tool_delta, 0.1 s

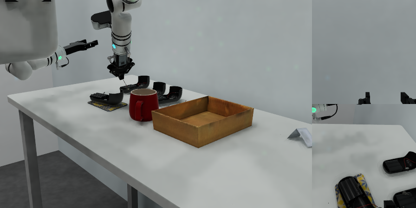R -120 259 1182, -9 77 63, 89 -23 40, 0. L -271 175 1432, 62 -17 77, 78 -3 -63, 62. Camera 362, 0 29 96, 100 0 0

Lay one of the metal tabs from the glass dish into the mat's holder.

R524481503504504491499
